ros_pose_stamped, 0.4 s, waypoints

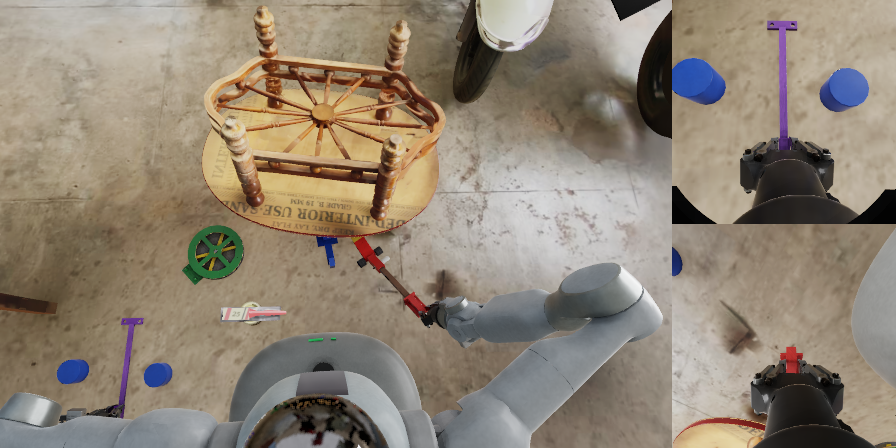R 275 -310 155, 18 13 -97, -56 83 0, 20. L -2 664 19, 26 0 -97, 0 -100 0, 20. Camera 149 -5 1426, 31 -3 -95, -1 -100 2
right_pose: {position: {x: 0.2746, y: -0.3097, z: 0.1553}, orientation: {x: -0.294, y: 0.949, z: 0.033, w: 0.107}}
right_gripper: {position: 0.0199}
left_pose: {position: {x: -0.0020, y: 0.6638, z: 0.0186}, orientation: {x: 0.992, y: 0.001, z: 0.129, w: 0.001}}
left_gripper: {position: 0.0200}

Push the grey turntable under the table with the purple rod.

right_pose: {position: {x: 0.2745, y: -0.3100, z: 0.1552}, orientation: {x: -0.294, y: 0.949, z: 0.032, w: 0.107}}
right_gripper: {position: 0.0076}
left_pose: {position: {x: 0.0051, y: 0.6621, z: 0.0509}, orientation: {x: 0.991, y: -0.005, z: 0.132, w: 0.002}}
left_gripper: {position: 0.0067}
